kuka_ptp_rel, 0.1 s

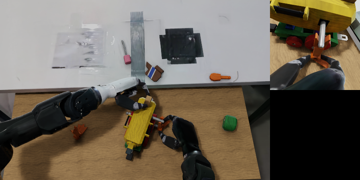R joints -5 6 0 -3 -59 8 25, 426 -92 -39, 25 65 -72, 97 -21 15, 24, tips 0 104 169, 1 146 186, -13 98 116, -31 103 119, -51 105 116. L joints -58 34 -67 8 -29 18 -2, 467 -41 84, -29 -89 -36, 95 -31 0, 20, tips 37 94 173, 37 133 183, 37 94 119, 53 96 115, 70 102 112. Camera 126 -17 905, 42 2 -91, 4 -100 0

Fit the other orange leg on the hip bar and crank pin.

R: PTP_REL {A1 -0.01, A2 -0.01, A3 0.06, A4 0.01, A5 0.02, A6 -0.01, A7 -0.03}
R: GRIP(0.0)
L: GRIP(0.0)
